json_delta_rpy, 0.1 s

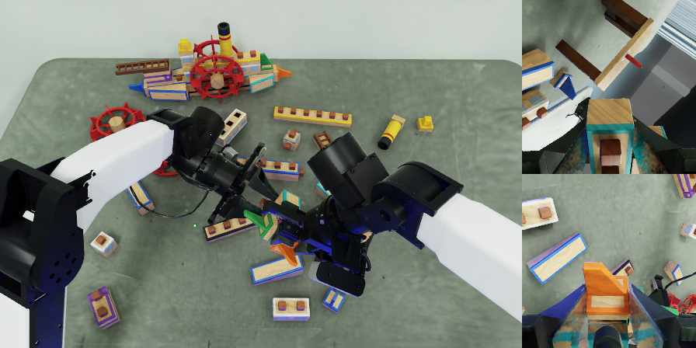R 238 -43 179, 9 52 -85, 15 84 53, 31. L 321 -29 138, -36 -84 -40, 42 -53 73, 31. Camera -7 -8 715, 57 0 -82, 1 -100 0

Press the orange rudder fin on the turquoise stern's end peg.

{"right": {"position": {"x": 2.4, "y": 0.2, "z": -0.5}, "rotation": {"roll": 0.0, "pitch": -0.1, "yaw": -0.1}, "grip": 0.00}, "left": {"position": {"x": -1.3, "y": -0.3, "z": 0.9}, "rotation": {"roll": -0.2, "pitch": 0.5, "yaw": -0.1}, "grip": 0.00}}
